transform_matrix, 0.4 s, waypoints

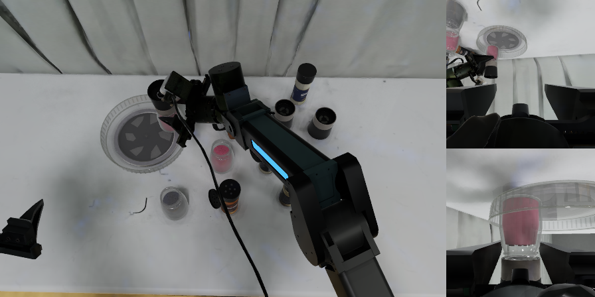R 557 140 70, 27 85 -46, -96 29 -2, 49. L 283 307 244, 81 -12 -58, 15 99 0, 68. Camera 149 1 719, 44 2 -90, 3 -100 -1
right matrix: -0.119 -0.956 0.267 0.557 -0.441 0.292 0.849 0.140 -0.890 -0.016 -0.456 0.070; gripper: 0.049
left matrix: -0.574 0.146 0.806 0.283 0.084 0.989 -0.119 0.307 -0.814 -0.001 -0.580 0.244; gripper: 0.068

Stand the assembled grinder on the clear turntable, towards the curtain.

right matrix: -0.122 -0.957 0.264 0.556 -0.439 0.291 0.850 0.140 -0.890 -0.012 -0.456 0.065; gripper: 0.061
left gripper: 0.070
